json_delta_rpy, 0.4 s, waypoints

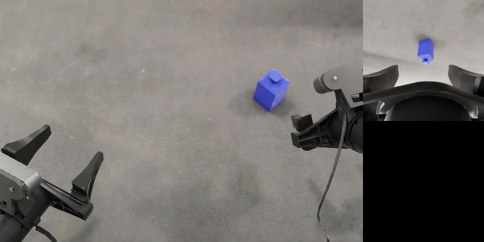R 356 -221 173, 60 19 -78, -37 93 -6, 86. L 258 173 221, 89 -42 -17, 43 90 2, 86. Camera 1 1 803, 47 2 -88, 4 -100 0

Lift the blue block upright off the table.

{"right": {"position": {"x": 111.5, "y": 52.9, "z": -0.6}, "rotation": {"roll": 0.5, "pitch": 4.6, "yaw": 20.9}}, "left": {"position": {"x": 6.0, "y": -88.0, "z": 44.0}, "rotation": {"roll": -4.8, "pitch": -8.0, "yaw": -13.2}}}
